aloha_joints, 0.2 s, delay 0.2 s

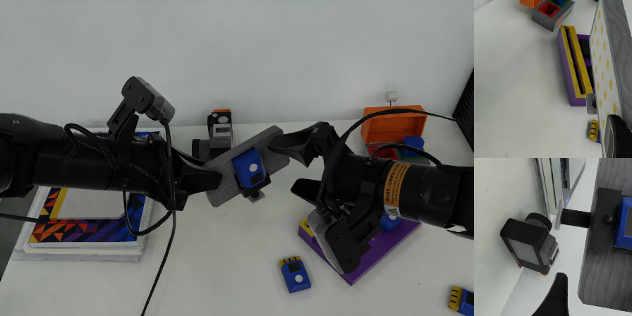R joints 29 89 -44 -53 -29 -59, 339 -21 197, 57 74 -37, 11 38 92, 75. L joints -10 87 -55 -71 51 87, 329 82 199, 29 -79 -54, -84 -48 24, 14. Camera 6 29 581, 67 3 -74, 0 -100 -4
[-0.170, 1.527, -0.960, -1.239, 0.890, 1.524, 0.14, 0.500, 1.557, -0.770, -0.925, -0.504, -1.024, 0.75]

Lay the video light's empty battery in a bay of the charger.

[-0.064, 1.472, -0.827, -1.065, 0.913, 1.505, 0.00, 0.632, 1.584, -0.823, -0.983, -0.316, -1.115, 0.68]
